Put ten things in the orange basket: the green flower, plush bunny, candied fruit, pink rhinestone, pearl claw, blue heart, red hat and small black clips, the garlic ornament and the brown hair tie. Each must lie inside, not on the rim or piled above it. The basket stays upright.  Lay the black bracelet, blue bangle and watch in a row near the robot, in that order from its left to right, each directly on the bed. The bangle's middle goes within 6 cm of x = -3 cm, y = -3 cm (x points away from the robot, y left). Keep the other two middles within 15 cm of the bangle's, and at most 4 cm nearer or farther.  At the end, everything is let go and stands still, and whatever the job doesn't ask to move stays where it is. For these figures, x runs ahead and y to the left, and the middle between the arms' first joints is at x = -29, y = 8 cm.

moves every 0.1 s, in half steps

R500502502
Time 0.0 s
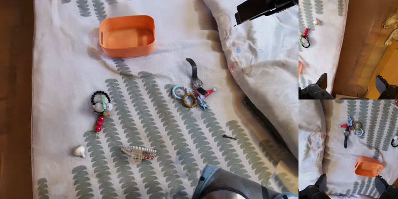C565 R557583334480588544407498463087 L408582274481588544407498463088

R501510504497504503500
R502524510493510506500
R503538516489516506500
R502552520487520507500
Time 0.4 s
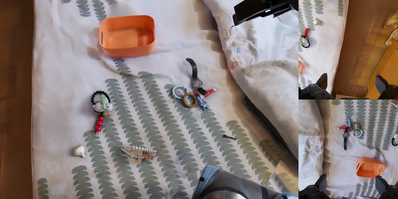C565 R557587336481589541405493470087 L408582274481588544407498463088

R503562522486524509500
R501574524482528512500
R499584525480532513500
R497594523478536511500
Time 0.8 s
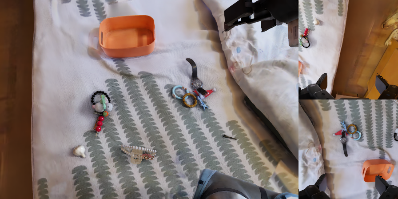C565 R557601341481592535402484489087 L408582274481588544407498463088

R494600520477538509500
R491606516475542510500
R488610513475544508500
R487616507477544505500
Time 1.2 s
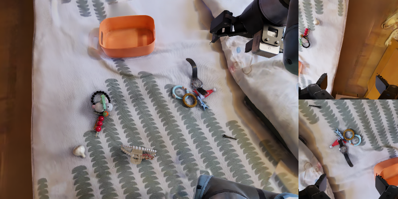C565 R556620344484596525404479518087 L408582274481588544407498463088

R485616499476544503500
R482618494478546503500
R481614488478546501500
R482612482479544498500
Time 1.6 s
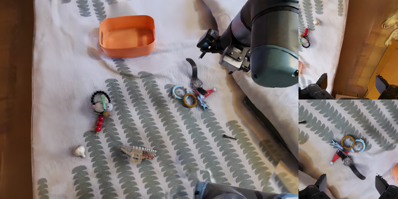C565 R553641342489598515413483547087 L408582274481588544407498463088

R483606477481544498500
R484602473483542496500
R483594471485540495500
R484586467487536495500
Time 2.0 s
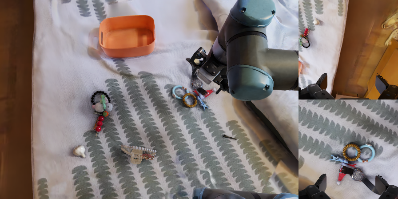C565 R550659337494600507429491569087 L408582274481588544407498463088

R487576468489534494500
R489566468490528494500
R492554473492524493500
R494544475495520495500
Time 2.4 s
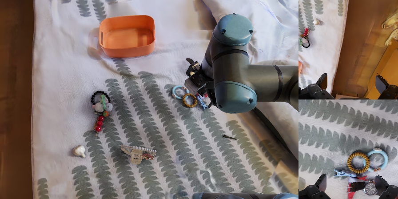C565 R548671332499600502442498581087 L408582274481588544407498463088

R496532482495516497500
R497520488498508498500
R497508497
hold
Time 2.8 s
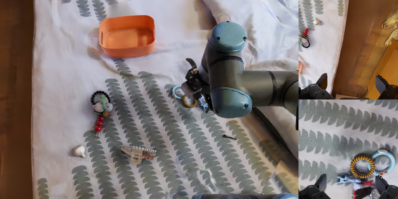C565 R547674330500600500446500584087 L408582274481588544407498463088

hold
hold
hold
R496504499500502498460
R489506498500502498460
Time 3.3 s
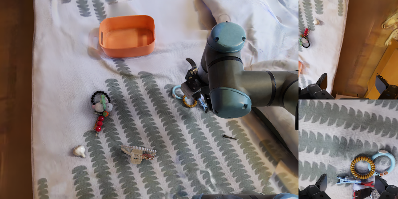C565 R547675330500600500447500585078 L408582274481588544407498463088

R487508497500500500460
R487508499500500500460
R492506500500500500469
R493508497498500500477
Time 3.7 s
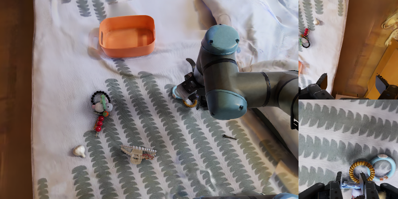C565 R545676329501600500447501585029 L408582274481588544407498463088

R496508501500500500488
R496510501
R496510501
R497508497
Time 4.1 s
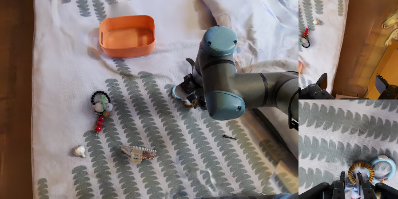C565 R544678330501600500447500585023 L408582274481588544407498463088

R495508497
R497506497
R498508498
R500506498
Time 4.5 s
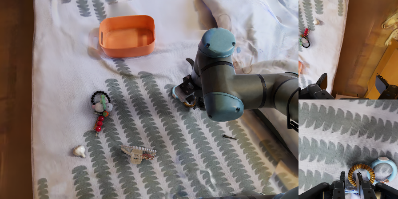C565 R544679329501600500447500585023 L408582274481588544407498463088

R500506500
R500506498
R500508498
R502508498
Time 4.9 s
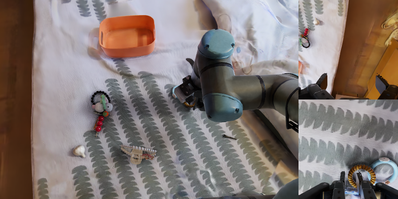C565 R544680329501600500447500585023 L408582274481588544407498463088

R502506500
R500506500
R500504500
R500504498
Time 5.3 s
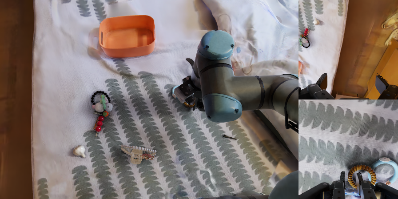C565 R544681329501600500447500585023 L408582274481588544407498463088

hold
hold
R500502500
R500504500
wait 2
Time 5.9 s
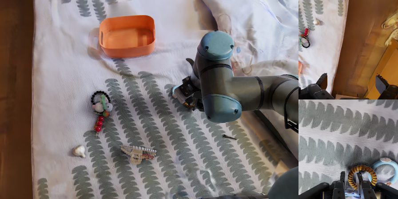C565 R544681329501600500447500585023 L408582274481588544407498463088

R500502498
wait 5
R500502500500500500477
R500502500500500500477
R500500500500500500478
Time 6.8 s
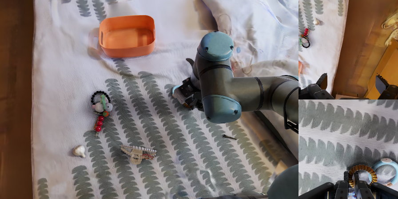C565 R544682329501600500447500585011 L408582274481588544407498463088

R500500500500500500489
R500500500500500500489
R500500500500500500489
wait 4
R500480500
R500460500
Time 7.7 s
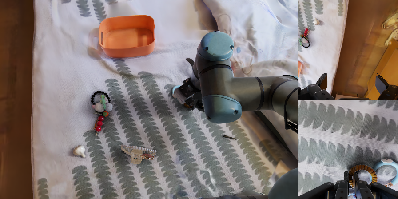C565 R544680329501600499447501585011 L408582274481588544407498463088

R489428515500488500490
R478412529500474500490
R453410555500464500490
R438422571502464500490
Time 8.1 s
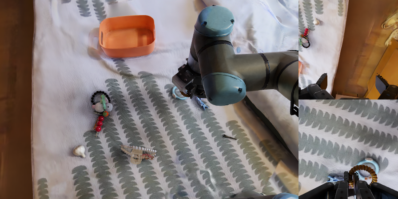C565 R538665335501600499434501575011 L408582274481588544407498463088

R426430582502466500490
R426432582500466500490
R426430582500466500490
R426430582500464502490
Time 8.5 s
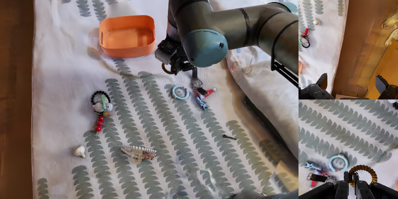C565 R525653350501600499420501560011 L408582274481588544407498463088

R436440572500464502490
R447450559500464500490
R470474533500478500490
R489488515500490500490
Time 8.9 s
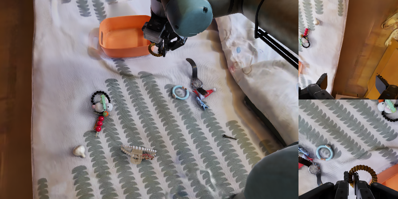C565 R516645359500600500410501544011 L408582274481588544407498463088

hold
hold
hold
hold
R493502514502498500490
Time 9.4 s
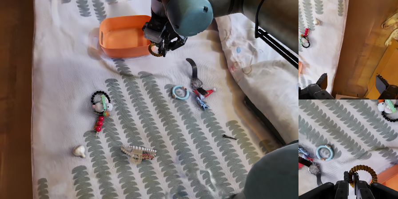C565 R517645359500600499410501544011 L408582274481588544407498463088

R471512545502488500490
R440530589500474500490
R409554625500462500490
R386580642500454500490
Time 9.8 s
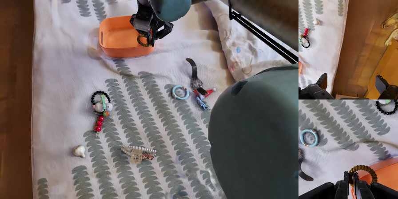C565 R505652376500600500404501528011 L408582274481588544407498463088

R371604641500450500490
R369618629500450500490
R380622604500456500490
R402606575500464502490
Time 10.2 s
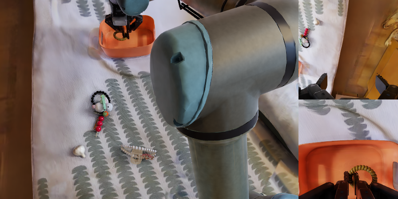C565 R483673398500600500400500499011 L408582274481588544407498463088

R436574545500478500490
R469534519500490500490
R491508504
hold
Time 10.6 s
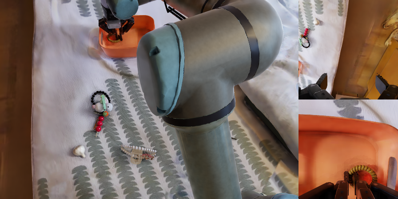C565 R477680402500600500400500492011 L408582274481588544407498463088

hold
hold
R500498500500500500522
R500498500500500500522
R500498500500500500522
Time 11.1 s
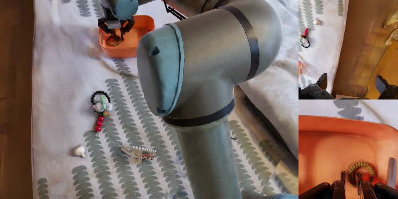C565 R477680402501600500400501492027 L408582274481588544407498463088

R500498500500500502511
R500478500
R500458502
R515430493500496500500
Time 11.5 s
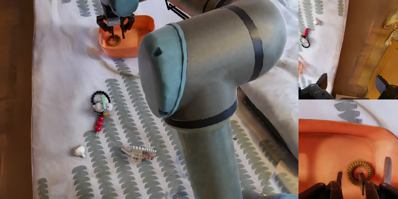C565 R477675401500600500400500491032 L408582274481588544407498463088

R529414483500492500500
R559414462500490500500
R579426450500490500500
R579442450500490500500
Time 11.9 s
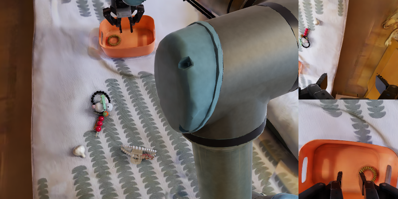C565 R487660395500600500401500485032 L408582274481588544407498463088

R565452459500490500500
R534474476500494500500
R516490488
hold
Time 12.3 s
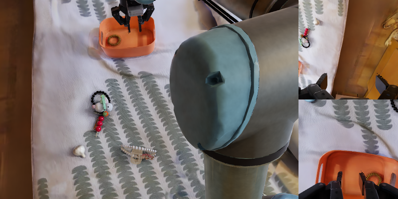C565 R493656391500600500402500482032 L408582274481588544407498463088

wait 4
R512502497
R541506491500498500500
R581514478500496500500
R618522460500494500500
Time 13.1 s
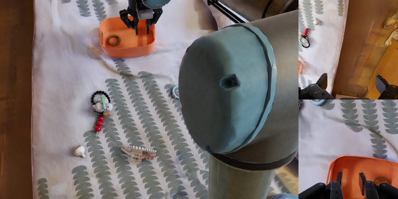C565 R503657388500600500402500480032 L408582274481588544407498463088

R642528440500494500500
R653534421500492500500
R653538407500492500500
R643542395500492500500
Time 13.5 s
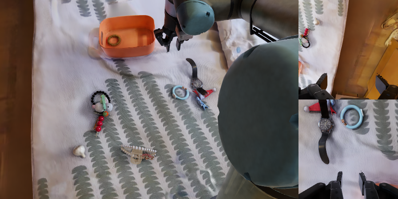C565 R530664373500600500403500475032 L408582274481588544407498463088

R624542393500494500500
R600540398500494500500
R574532416
R543520445500496500500
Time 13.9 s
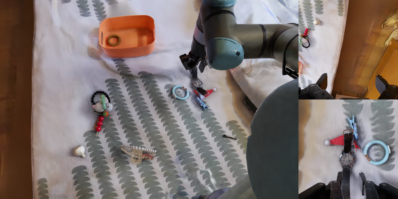C565 R547670356500600500404500472032 L408582274481588544407498463088

R518508478
R505502495
hold
hold
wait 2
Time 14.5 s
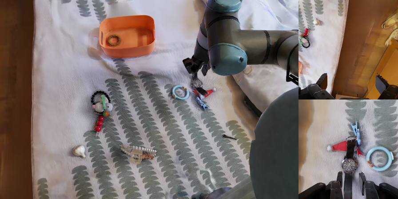C565 R549671354500600500404500472032 L408582274481588544407498463088

R501508496500502500523
R503514493500502500523
R504520489500502500522
R504518491500502500509
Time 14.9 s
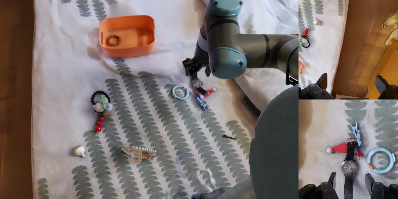C565 R549673353500600500404500472056 L408582274481588544407498463088

R504520491
R503520495
R501522496
R502518498
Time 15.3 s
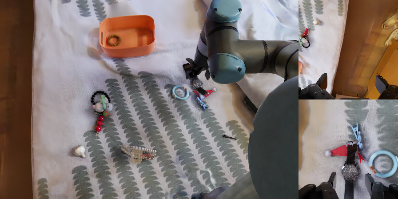C565 R550676352500600500404500473055 L408582274481588544407498463088

R501518496
R502516498500502498500
R502512498
R500510498
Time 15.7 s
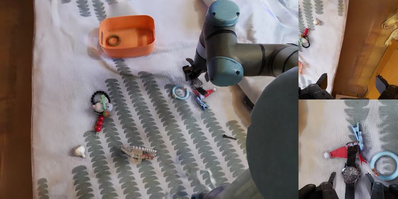C565 R550679352501600500403501474055 L408582274481588544407498463088

R500510498
R500512500
R500510500
R500510500
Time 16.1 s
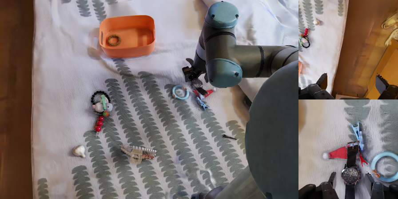C565 R550680352501600500403501474055 L408582274481588544407498463088

R500508498
R500508498
R500508500
R500508500
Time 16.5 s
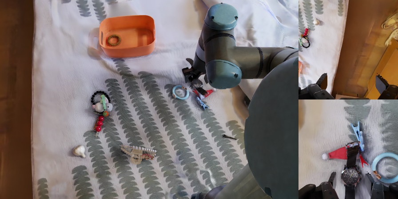C565 R550682351501600500403501474055 L408582274481588544407498463088

R500508500
R500506500
R500508500
R500506498
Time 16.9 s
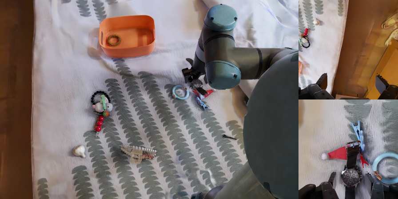C565 R550683352501600500403501474055 L408582274481588544407498463088

R500508498
R500506500
R500508500
R500506500
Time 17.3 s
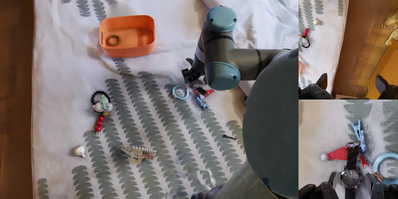C565 R550683351501600500403501474055 L408582274481588544407498463088

R500504500
R500504500
hold
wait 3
R500500498500500500460
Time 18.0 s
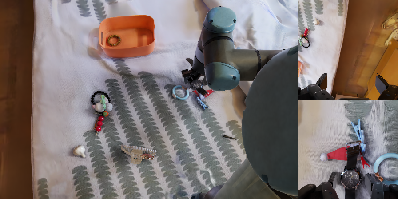C565 R550684351501600500403501474055 L408582274481588544407498463088

R500500500500500500460
R500500500500500500460
R500498502500500500462
R500498502500500500463
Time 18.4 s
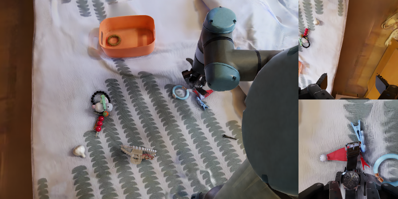C565 R550684351501600500403500474037 L408582274481588544407498463088

R500498502500500500463
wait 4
R500482500
R500464500
R499434496
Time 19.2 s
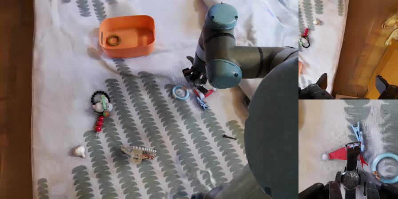C565 R550680351501600500403500474037 L408582274481588544407498463088

R498416492
R492410465500498500490
R489418439500496500490
R485430413
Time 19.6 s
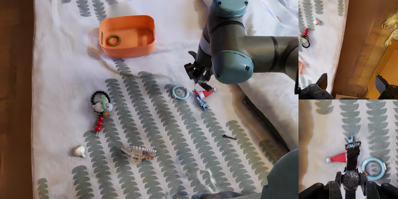C565 R549665344501600500404500473037 L408582274481588544407498463088

R485438405500496500490
R485442403500496500490
R485442403
R483440403500496500490
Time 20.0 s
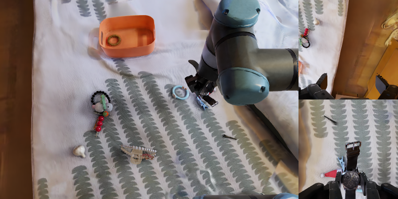C565 R546653327501600500404500470037 L408582274481588544407498463088

R483442403
R486450417500496500490
R489460431500496500490
R493478461
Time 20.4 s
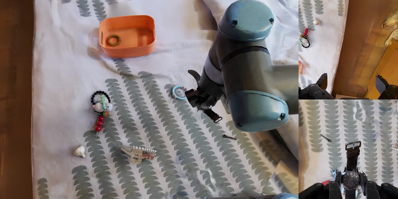C565 R544644313501600500405501468037 L408582274481588544407498463088

R498492482
hold
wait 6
R496522493
R489576470500496500490
